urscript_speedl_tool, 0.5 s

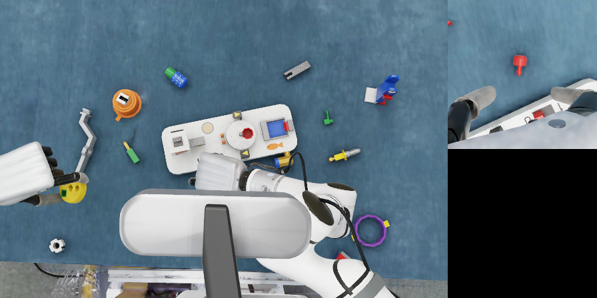R -14 1038 80, -5 99 -17, -96 0 26, 60, tips -4 84 137, -15 134 153, -14 79 81, -30 80 71, -46 83 61. L -273 828 56, 57 78 -25, 78 -42 45, 52, tips 2 83 133, 19 130 150, 18 80 82, 34 81 71, 54 79 71. Camera 1120, 0 99 15, 100 0 0

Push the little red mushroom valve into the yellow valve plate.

speedl(in_tool([0.030, -0.008, 0.065, 0.00, 0.00, 0.07]), a=5) # right
rq_move(156) # right
set_thumb([0.002, 0.013, -0.013]) # right
set_index([-0.002, -0.022, -0.003]) # right
set_middle([0.000, 0.000, 0.000]) # right
set_ring([0.000, 0.000, 0.000]) # right
set_little([0.000, 0.000, 0.000]) # right
speedl(in_tool([0.000, 0.000, 0.000, 0.00, 0.00, 0.00]), a=5) # left
rq_move(239) # left
set_thumb([0.000, 0.000, 0.000]) # left
set_index([0.000, 0.000, 0.000]) # left
set_middle([0.000, 0.000, 0.000]) # left
set_ring([0.000, 0.000, 0.000]) # left
set_little([0.000, 0.000, 0.000]) # left
